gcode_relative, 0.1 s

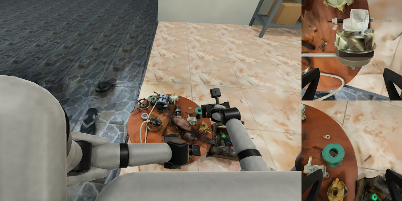R 590 -275 160, 73 -12 -67, 1 -98 18, 89. L 357 -31 123, 27 -3 -96, -96 5 -27, 90. Base. Camera 65 58 781, 69 0 -73, 0 -100 -1

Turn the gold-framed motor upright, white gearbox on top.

T2 G91 G1 X-2.6 Y-3.4 Z-0.6 A0.2 B0.3 C-0.7 S89.3
